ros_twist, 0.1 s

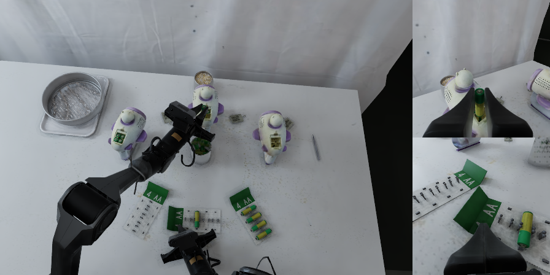R 208 52 12, 72 43 -54, 52 -85 0, 0. L 533 21 180, 87 -46 -18, -47 -88 0, 12. Camera 14 -20 1003, 46 2 -89, 9 -100 2

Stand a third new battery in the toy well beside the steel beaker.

right_twist: {linear: {x: 0.000, y: 0.000, z: 0.000}, angular: {x: 0.00, y: 0.00, z: 0.00}}
right_gripper: {position: 0.000}
left_twist: {linear: {x: 0.003, y: 0.000, z: -0.048}, angular: {x: 0.00, y: 0.00, z: 0.00}}
left_gripper: {position: 0.000}
